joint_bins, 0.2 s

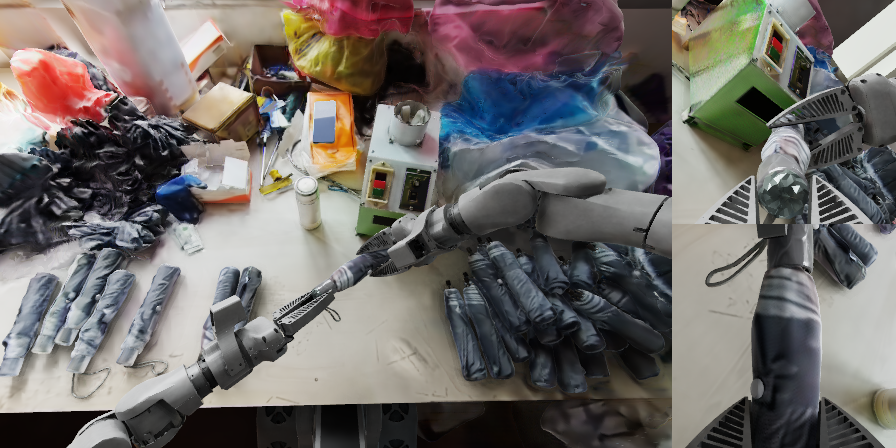R joints 46 -46 -143 -97 33 18 37, 501 -71 148, 4 54 -84, 78 51 36, 47. L joints 104 68 6 -130 -95 6 -11, 417 36 172, 59 -78 -21, -40 -51 76, 37. Camera 242 16 798, 48 -2 -88, -2 -100 1

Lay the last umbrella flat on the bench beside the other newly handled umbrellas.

128 128 128 128 128 127 128 12 128 123 128 128 160 126 127 0
